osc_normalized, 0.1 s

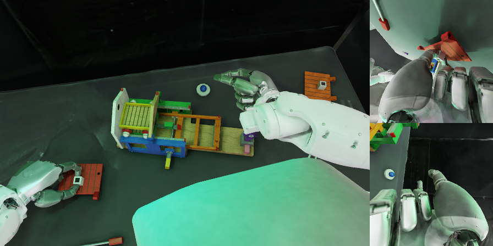R 553 -106 177, 53 80 -29, -46 55 69, 33, tips -48 -73 199, -45 -115 199, -25 -78 97, -5 -81 92, 14 -86 82. L 380 319 42, 4 -44 -90, 99 -13 11, 17, tips -44 81 193, -44 108 194, -27 76 99, -5 78 94, 13 84 84. Camera 159 60 799, 41 -7 -91, -17 -98 0

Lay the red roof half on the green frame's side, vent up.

[-0.011, -0.021, 0.013, 0.042, 0.035, -0.030, 0.25, 0.000, 0.000, 0.000, 0.000, 0.000, 0.000, 0.000, 0.000, 0.000, 0.000, 0.000, 0.000, 0.000, 0.000, 0.000, 0.000, 0.000, 0.000, 0.000, 0.000, 0.000, 0.96, 0.000, 0.000, 0.000, 0.000, 0.000, 0.000, 0.000, 0.000, 0.000, 0.000, 0.000, 0.000, 0.000, 0.000, 0.000]
